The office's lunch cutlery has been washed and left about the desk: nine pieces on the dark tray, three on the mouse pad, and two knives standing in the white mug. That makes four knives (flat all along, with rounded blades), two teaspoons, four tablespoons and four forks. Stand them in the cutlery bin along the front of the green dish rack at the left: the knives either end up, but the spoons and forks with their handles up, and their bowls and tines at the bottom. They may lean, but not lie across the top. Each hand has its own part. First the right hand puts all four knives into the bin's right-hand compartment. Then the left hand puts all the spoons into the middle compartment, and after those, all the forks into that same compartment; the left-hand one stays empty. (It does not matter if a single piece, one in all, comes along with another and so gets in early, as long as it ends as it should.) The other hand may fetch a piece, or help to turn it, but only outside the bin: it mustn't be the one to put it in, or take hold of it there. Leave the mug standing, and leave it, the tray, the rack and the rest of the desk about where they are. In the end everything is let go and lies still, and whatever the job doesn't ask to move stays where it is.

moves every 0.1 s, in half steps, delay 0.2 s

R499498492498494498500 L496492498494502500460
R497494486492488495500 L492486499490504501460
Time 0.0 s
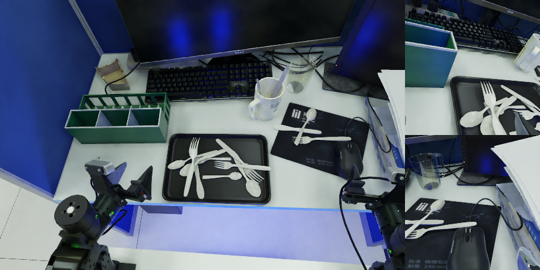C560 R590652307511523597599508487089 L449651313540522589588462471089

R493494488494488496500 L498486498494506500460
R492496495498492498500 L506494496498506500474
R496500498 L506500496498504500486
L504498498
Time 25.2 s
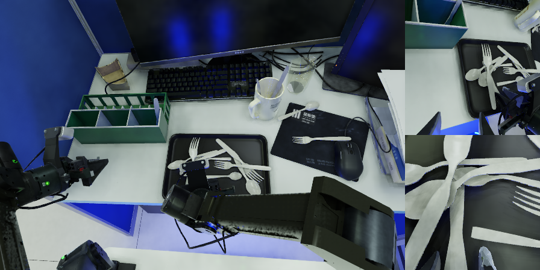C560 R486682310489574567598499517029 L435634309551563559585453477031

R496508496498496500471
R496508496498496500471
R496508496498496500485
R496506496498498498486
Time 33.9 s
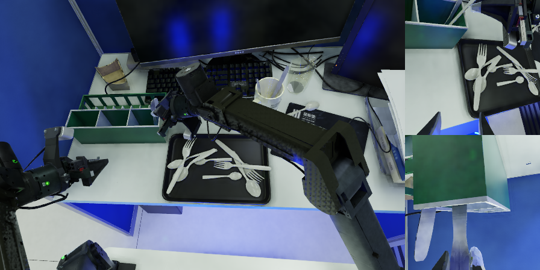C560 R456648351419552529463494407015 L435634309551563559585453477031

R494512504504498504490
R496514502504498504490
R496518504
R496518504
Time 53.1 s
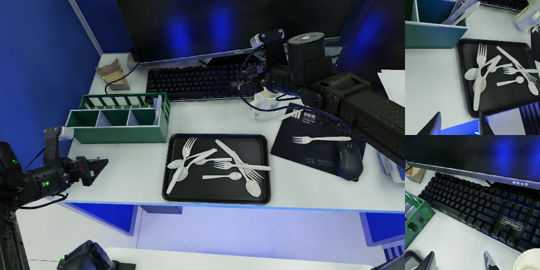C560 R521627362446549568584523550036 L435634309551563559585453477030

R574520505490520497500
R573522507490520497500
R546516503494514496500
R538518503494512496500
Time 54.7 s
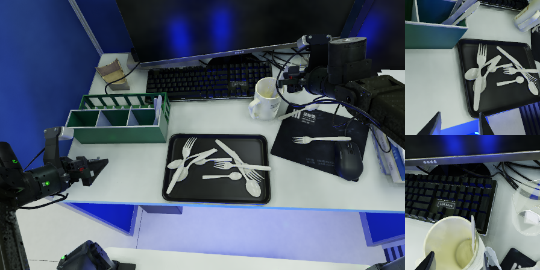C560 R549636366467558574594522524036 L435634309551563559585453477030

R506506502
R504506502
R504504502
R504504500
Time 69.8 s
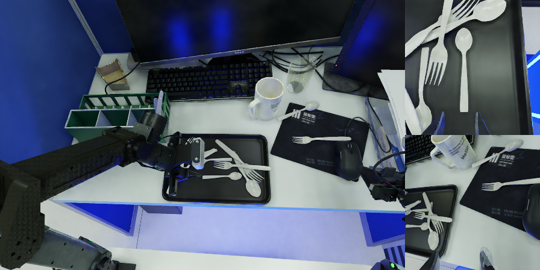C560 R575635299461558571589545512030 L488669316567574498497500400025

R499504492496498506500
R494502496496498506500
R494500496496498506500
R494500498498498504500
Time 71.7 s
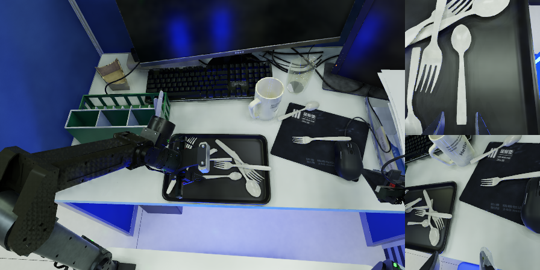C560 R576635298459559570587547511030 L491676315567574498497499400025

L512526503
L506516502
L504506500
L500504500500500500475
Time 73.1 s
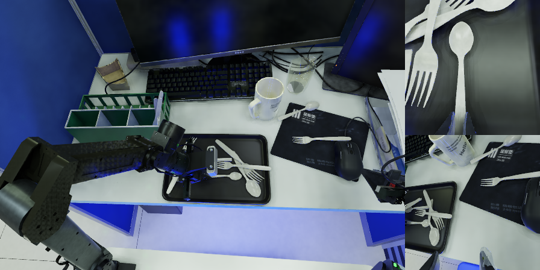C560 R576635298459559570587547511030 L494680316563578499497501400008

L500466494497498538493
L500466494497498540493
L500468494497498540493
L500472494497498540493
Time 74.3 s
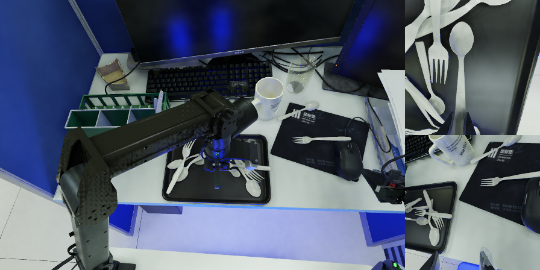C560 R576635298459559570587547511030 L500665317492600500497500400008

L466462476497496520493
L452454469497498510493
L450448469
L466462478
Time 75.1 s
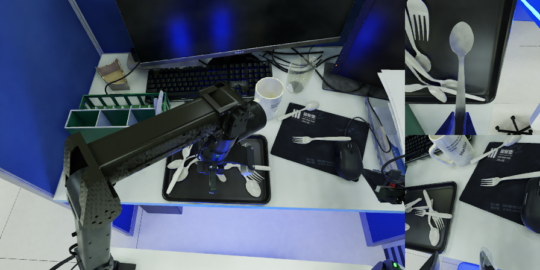C560 R576635298459559570587547511030 L493655311475597499498498400008

L496494498
L496494498
L498494498
L500496498
hold
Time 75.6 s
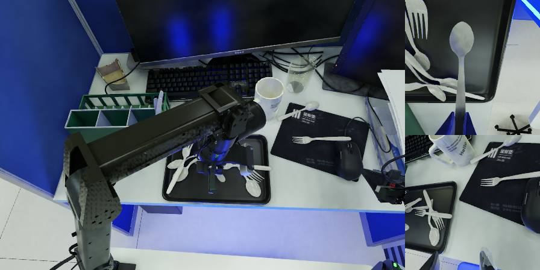C560 R576635298459559570587547511030 L492655311474597498498498400008

hold
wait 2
L498494498502492498493
L494490498504486496493
L488480497506474494493
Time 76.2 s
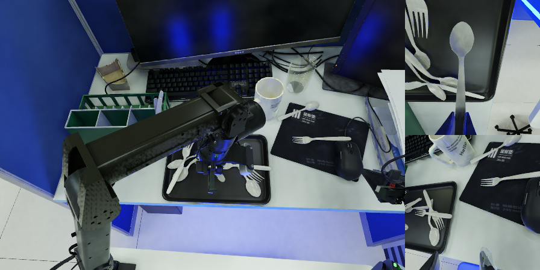C560 R576635298459559570587547511030 L492654311475597499499498400008

L486476495505464490493
L484474493505458488493
L484474493503456488493
L482478495503456490493
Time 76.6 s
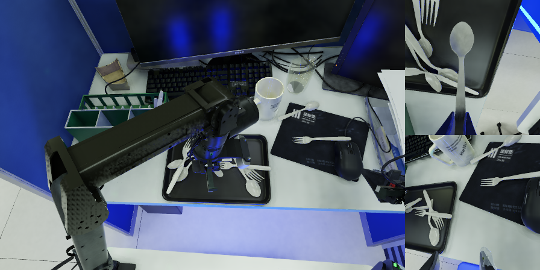C560 R576635298459559570587547511030 L490650310480598499515503401008

L482478495503456490493
L480478495503454490493
L480480497501454490493
L480482499501454490493
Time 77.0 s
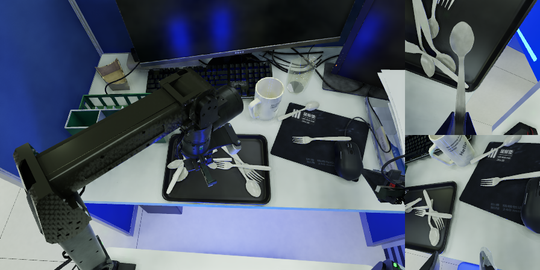C560 R576635298459559570587547511030 L485645310487599499542504409008

L480482499501456490493
L478482501501456490493
L478484503501454490493
L480486503499454490493
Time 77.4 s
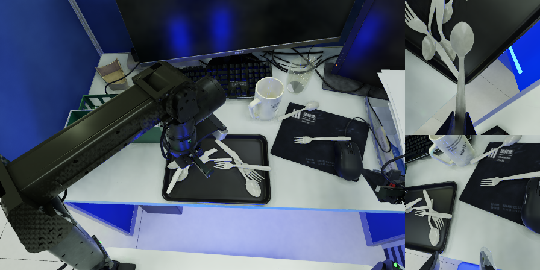C560 R576635298459559570587547511030 L481640310493600498565503424008

L480486503499456490493
L480488505499456490493
L478488507501456490493
L480490507501454490493
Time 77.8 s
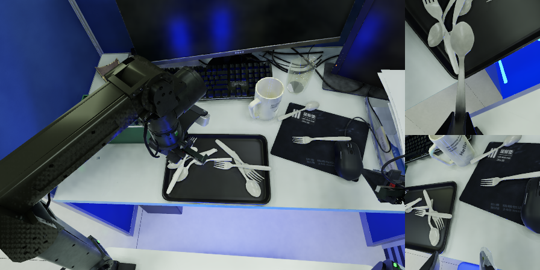C560 R576635298459559570587547511030 L476637311500600499584500445008

L483490509501454488493
L483490511499456488493
L481490513499456488493
L481492513499456488493
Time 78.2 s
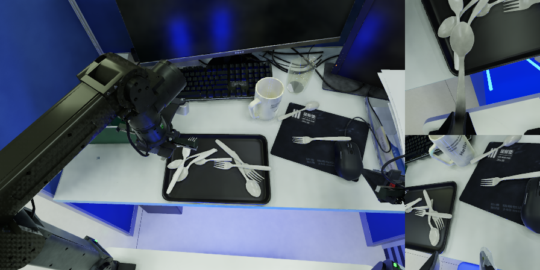C560 R576635298459559570587547511030 L471634312505600501596495471008

L481492513499456488493
L483492515501456488493
L483492515501456488493
L483494517499456488493
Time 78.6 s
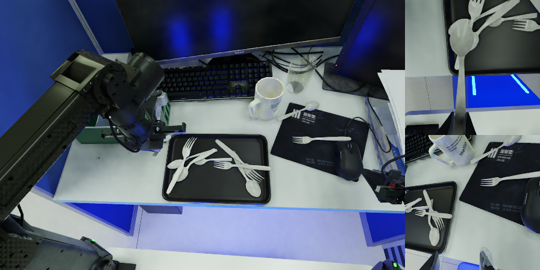C560 R576635298459559570587547511030 L466632314511599503599489499008

L481494517499456488493
L481494517499456488493
L481494517499456488493
L481496519499456488493
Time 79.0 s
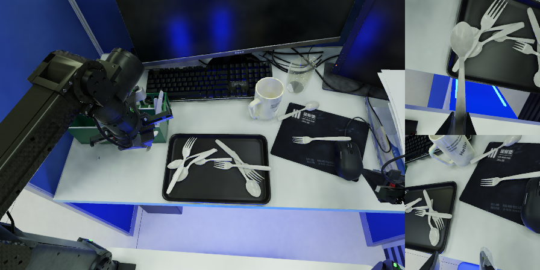C560 R576635298459559570587547511030 L461630317515599507595483526008

L481496519501456486493
L481494521501456486493
L481494521501456486493
L481496521499456486493
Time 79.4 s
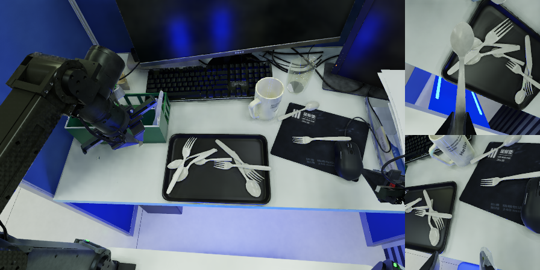C560 R576635298459559570587547511030 L456628319519597512583477552008

L481496523499456486493
L480498523501456486493
L480498523501458484493
L480496525501458484493
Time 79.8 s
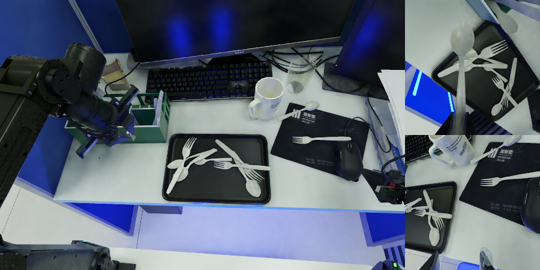C560 R576635298459559570587547511030 L451627322522596518563472572008

L480496527501458484493
L480498527501458484493
L480498525501458484493
L480498527503458482493
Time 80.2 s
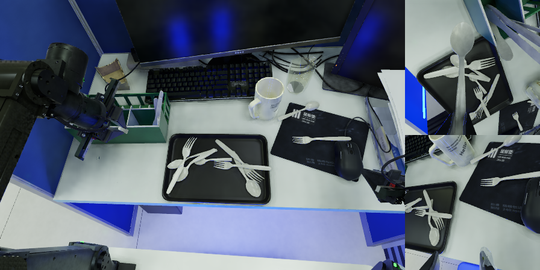C560 R576635298459559570587547511030 L446627325524594524539468586008

L478496530503458482493
L478496532503458480493
L478498530503458480493
L480500529503458480493
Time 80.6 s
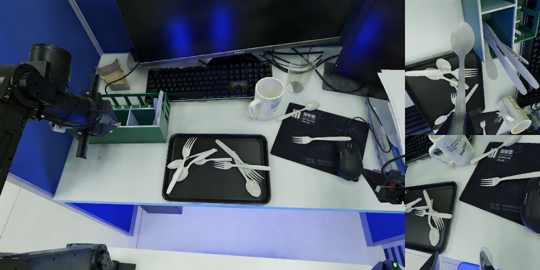C560 R576635298459559570587547511030 L441626328525592531511465593008

L480498531503460480493
L478498536503460480493
L476498536503460478493
L476500536502460476493
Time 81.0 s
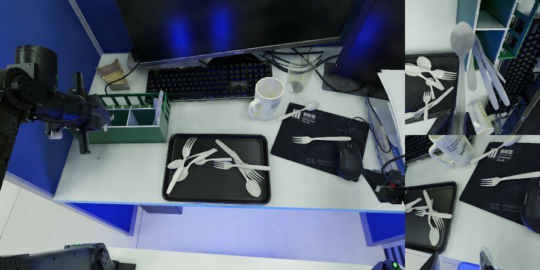C560 R576635298459559570587547511030 L437626332525589539482465592008

L478502536502460476493
L479502540502462476493
L477502542502462476493
L477502542504462474493
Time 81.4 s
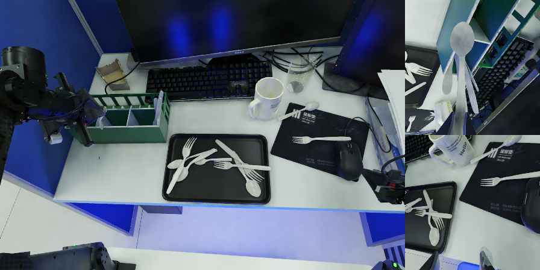C560 R576635298459559570587547511030 L432626337526585546455469584008

L479502541504462472493
L479502543504464472493
L479502545504464470493
L481504547504466470493
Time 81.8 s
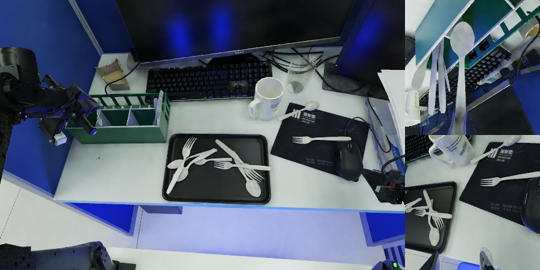C560 R576635298459559570587547511030 L428626342526581553432476569008

L481504547504466468493
L483504549504468468493
L485504551504468466493
L491512545504476472493
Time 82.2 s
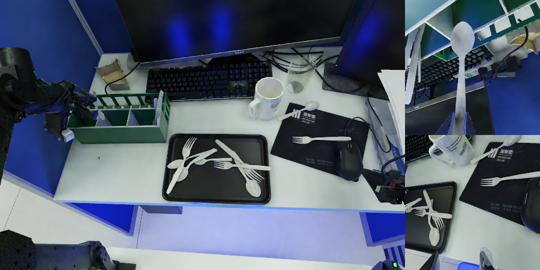C560 R576635298459559570587547511030 L424628349526576559415489551008

L494520536504482476493
L498534524505492486493
L499542516506498494493
L501554512
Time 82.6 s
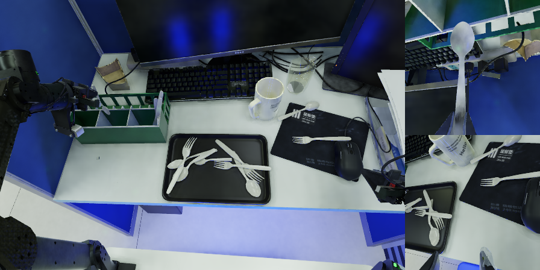C560 R576635298459559570587547511030 L422631355528572564407503538008

L501558512
L501536510
L501530512
L501530512
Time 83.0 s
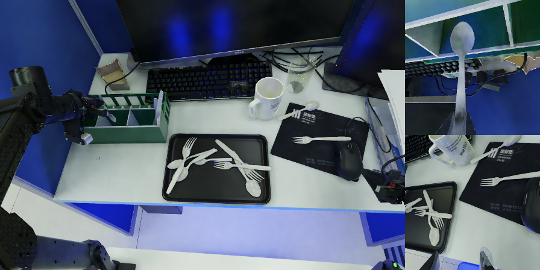C560 R576635298459559570587547511030 L422642355528571564407504537008

L503536508
L503526508
L503520510
L501518510
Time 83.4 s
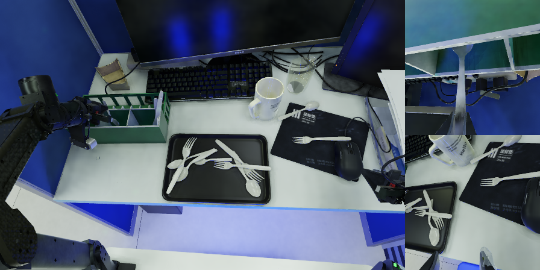C560 R576635298459559570587547511030 L422648355528571564407504537008

L503518508
L503516508
L503514508
L503516508
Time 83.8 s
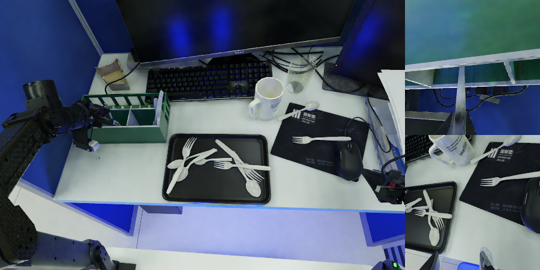C560 R576635298459559570587547511030 L422651356528571565407503536008

L502514506
L502508506
L503502508
L503500508
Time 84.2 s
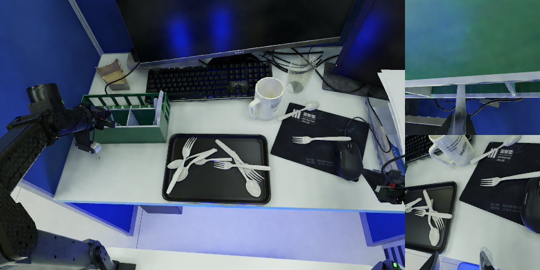C560 R576635298459559570587547511030 L422654356528571565407503536008

L504500506
L504500506
L502500506
L502500504
hold
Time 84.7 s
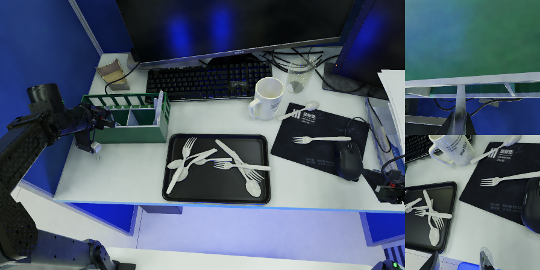C560 R576635298459559570587547511030 L422654356528570565407503537008

L502508502
L500514500
L500516500
L500514502
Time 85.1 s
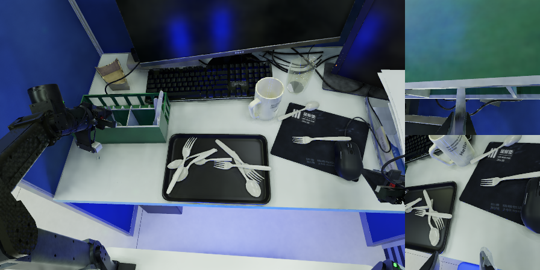C560 R576635298459559570587547511030 L422655356529570566407504537008

L500514502
L500514500
L500508500
hold
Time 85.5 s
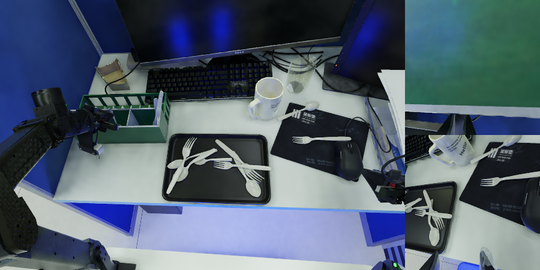C560 R576635298459559570587547511030 L422658356529570565407504537008

hold
hold
hold
L500500500500498498514
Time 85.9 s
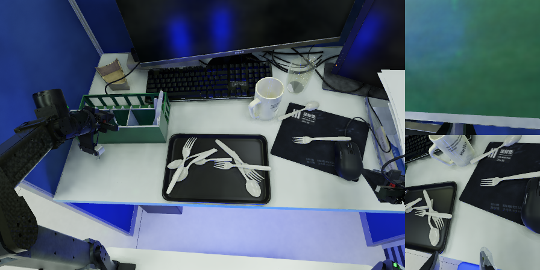C560 R576635298459559570587547511030 L422658356529570566407503537008

L500500500500500500513
L498492496500500500510
L495486492
L493470480
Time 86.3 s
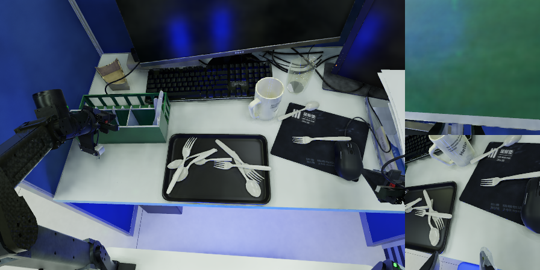C560 R576635298459559570587547511030 L422658356529570566407504537019

L488456473
L489452461498502502500
L495458452
L510474445488506507500
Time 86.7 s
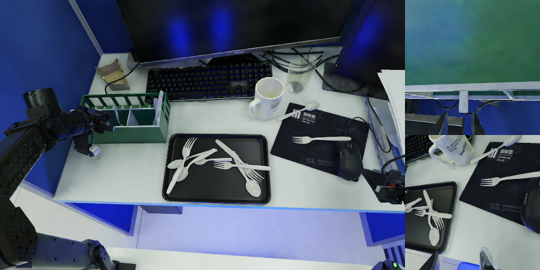C560 R576635298459559570587547511030 L421653353529569566407504537019

L524488442483510511500
L534504440479512517500
L542512439477512520500
L544518443477512522500
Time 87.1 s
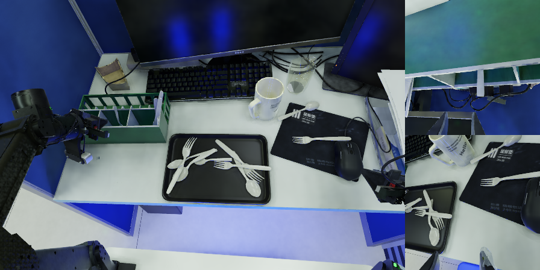C560 R576635298459559570587547511030 L423648344529574560409503541019

L544522443475510520500
L544524445475510522500
L547524447475510522500
L547524449475510522500
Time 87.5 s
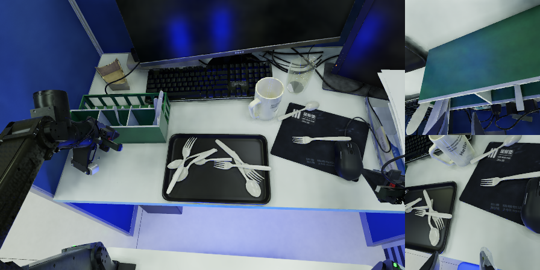C560 R576635298459559570587547511030 L433650334525584548413498549019

L547524451475510522500
L547522455475508522500
L547522459475508522500
L548522463475508522500
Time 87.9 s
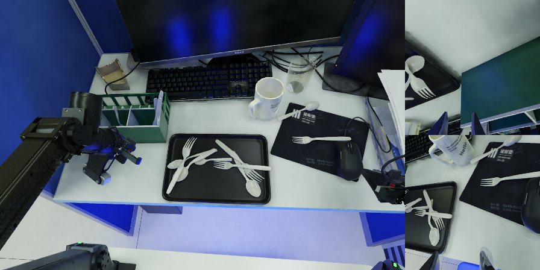C560 R576635298459559570587547511030 L444654326519593533419495558019

L548522467477508522500
L550524471477510522500
L552524474478510524500
L553524482478510524500
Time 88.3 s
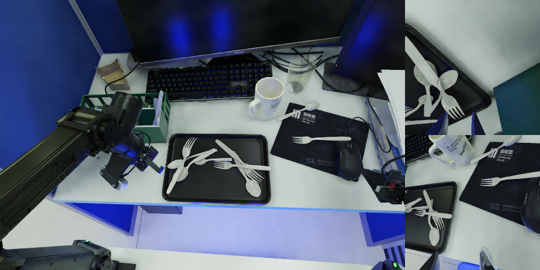C560 R576635298459559570587547511030 L456658320510598518425496566019

L551522489480510523500
L548522499480510523500
L548520505480510523500
L541518513480510523500
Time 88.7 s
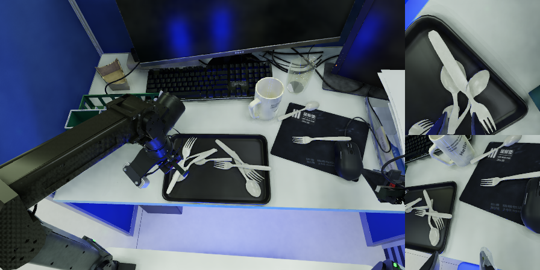C560 R576635298459559570587547511030 L468662318500600504431496573019

L529514514481510521500
L517510513485508519500
L504504504491506513500
L498502504491506511500
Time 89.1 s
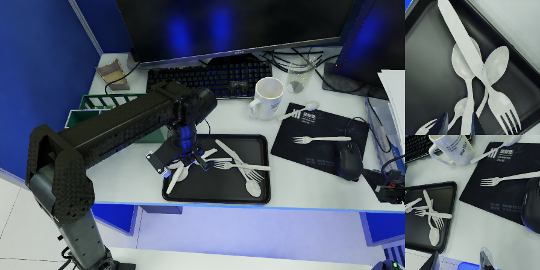C560 R576635298459559570587547511030 L478666322490599494436499577019

L499500508491506513500
L499502510493506513500
L496500506493506511500
L496498504493506511500
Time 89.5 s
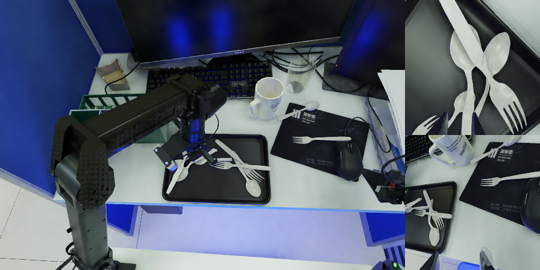C560 R576635298459559570587547511030 L481667325486598490438500578019

L496500504493506511500
L496500504493506511500
L494498502493506511500
L490496499495504508500
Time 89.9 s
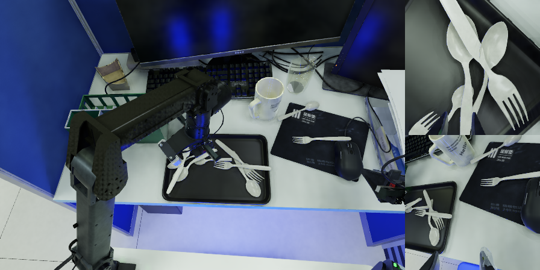C560 R576635298459559570587547511030 L483668327484598487440501580019

L488496495497504508500
L488496495498504506500
L488496495498502506500
L488496495498502506500
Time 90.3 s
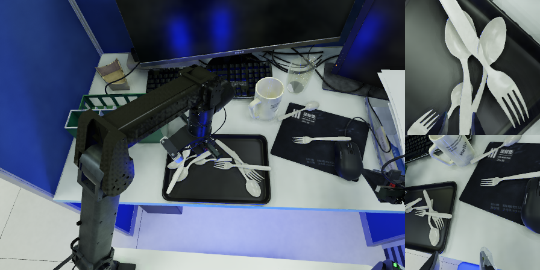C560 R576635298459559570587547511030 L484668328482597485440501580019

L488496495498502506500
L490496495
L494498496
hold
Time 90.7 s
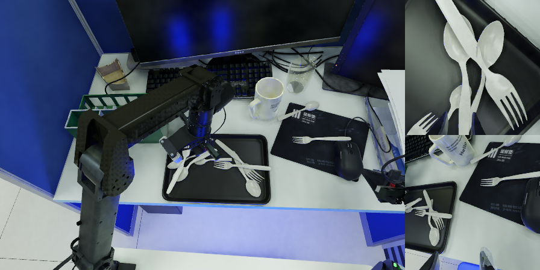C560 R576635298459559570587547511030 L483668328480597485441501581019

hold
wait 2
L500516500500502500500
L500534498500506500500
L500550500
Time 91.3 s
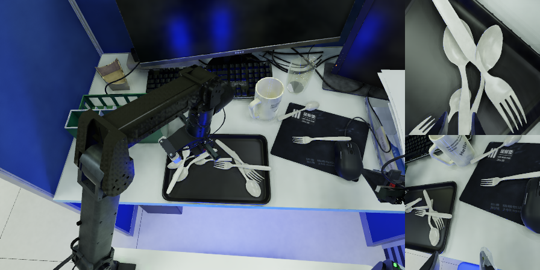C560 R576635298459559570587547511030 L482668327479596484441500581019

L500558502
L500552504
L500544504
L500526506
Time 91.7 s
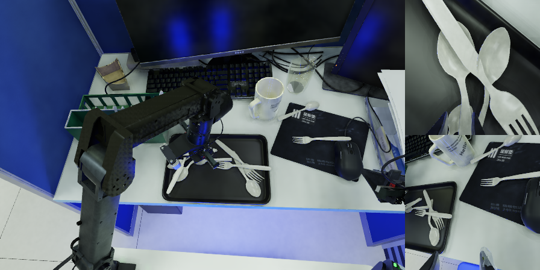C560 R576635298459559570587547511030 L481676326478596484444501583019

L500512506
L500506506502500500481
L500506504500500500481
L500504504500500500491
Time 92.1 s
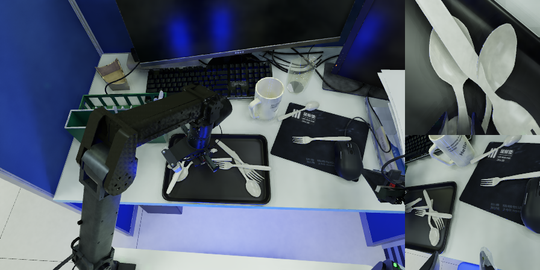C560 R576635298459559570587547511030 L481680326479597485444500583015

L500504504500500500491
L500504502500500500491
L500496502506500496491
L502488502509500491491
L502478504517500481491
L504470504524500472491
